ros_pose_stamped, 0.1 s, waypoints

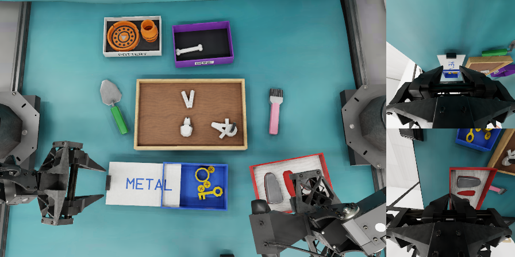R -185 -209 119, 0 -2 -100, 99 15 0, 3. L -123 202 86, -4 -50 -87, 100 -6 -1, 47. Camera -128 -3 673, 20 0 -98, -2 -100 0
right_pose: {position: {x: -0.1847, y: -0.2092, z: 0.1190}, orientation: {x: 0.650, y: 0.760, z: -0.006, w: 0.006}}
right_gripper: {position: 0.0027}
left_pose: {position: {x: -0.1227, y: 0.2024, z: 0.0862}, orientation: {x: 0.703, y: 0.662, z: -0.191, w: 0.175}}
left_gripper: {position: 0.0474}

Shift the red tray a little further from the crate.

right_pose: {position: {x: -0.1991, y: -0.2263, z: 0.1441}, orientation: {x: 0.546, y: 0.837, z: -0.003, w: -0.006}}
right_gripper: {position: 0.0000}
left_pose: {position: {x: -0.1225, y: 0.2025, z: 0.0861}, orientation: {x: 0.704, y: 0.661, z: -0.188, w: 0.177}}
left_gripper: {position: 0.0475}
